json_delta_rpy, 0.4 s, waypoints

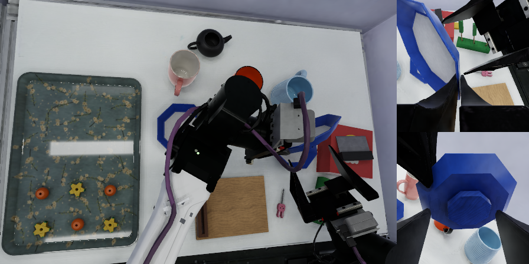R 315 -139 249, 83 48 27, 34 -83 43, 81. L 334 -74 265, -20 -97 -10, -97 18 18, 3. Camera 300 200 708, 15 -21 -97, -2 -98 21

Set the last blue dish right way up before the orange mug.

{"right": {"position": {"x": 2.1, "y": -4.0, "z": -2.3}, "rotation": {"roll": 0.0, "pitch": 0.4, "yaw": -0.7}}, "left": {"position": {"x": -12.0, "y": 0.3, "z": 4.0}, "rotation": {"roll": -1.0, "pitch": 0.5, "yaw": -3.5}, "grip": 0.00}}
